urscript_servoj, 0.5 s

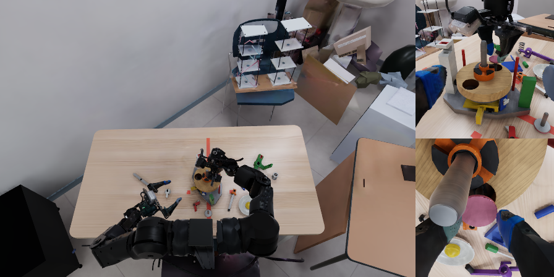R joints 58 12 -75 56 51 27 -77, 332 -46 114, 1 -1 -100, 95 -30 1, 35. L joints 7 -56 36 78 -19 -29 -59, 235 138 203, 54 -84 6, -84 -54 0, 83. Camera -131 -18 1224, 52 1 -86, -2 -100 -2
servoj([1.0165, 0.2091, -1.3029, 0.9820, 0.8853, 0.4720, -1.3370]) # right
rq_move(159) # right
servoj([0.1212, -0.9839, 0.6366, 1.3572, -0.3248, -0.5102, -1.0306]) # left
rq_move(27) # left

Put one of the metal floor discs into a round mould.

servoj([1.0046, 0.2024, -1.3084, 0.9612, 0.8664, 0.4802, -1.3029]) # right
rq_move(194) # right
rq_move(25) # left
